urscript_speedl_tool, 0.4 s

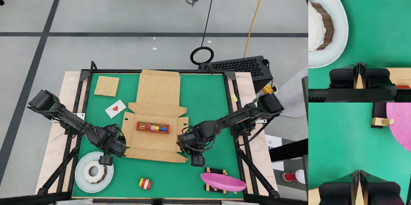R 195 953 126, -5 93 -37, -8 -37 -93, 0. L -225 953 163, 0 100 0, 10 0 100, 0. Camera 1012, -1 91 40, 100 1 0

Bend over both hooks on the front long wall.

speedl(in_tool([0.000, 0.032, 0.019, 0.00, 0.00, 0.00]), a=5) # right
rq_move(255) # right
speedl(in_tool([-0.002, -0.032, 0.006, 0.00, 0.00, 0.00]), a=5) # left
rq_move(255) # left
